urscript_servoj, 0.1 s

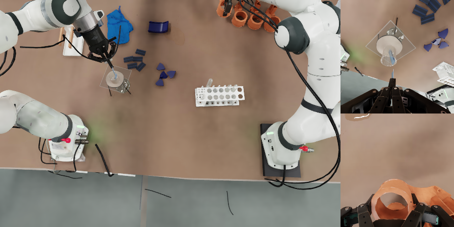R joints 19 49 5 -70 -1 115 -69, 680 -255 95, -9 0 -100, 100 2 -9, 77. L joints -26 -18 2 -145 -29 104 -44, 252 282 261, -48 -32 -82, 56 -83 0, 1. Camera -185 8 1154, 25 1 -97, 3 -100 -1
servoj([0.3247, 0.8634, 0.0821, -1.2197, -0.0217, 2.0114, -1.2121]) # right
rq_move(34) # right
servoj([-0.4478, -0.3183, 0.0315, -2.5363, -0.5137, 1.8119, -0.7671]) # left
rq_move(253) # left

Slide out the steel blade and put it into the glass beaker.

servoj([0.3185, 0.8821, 0.0776, -1.1917, -0.0194, 2.0013, -1.2084]) # right
rq_move(145) # right
servoj([-0.4442, -0.3236, 0.0372, -2.5394, -0.5000, 1.7960, -0.7551]) # left
rq_move(254) # left
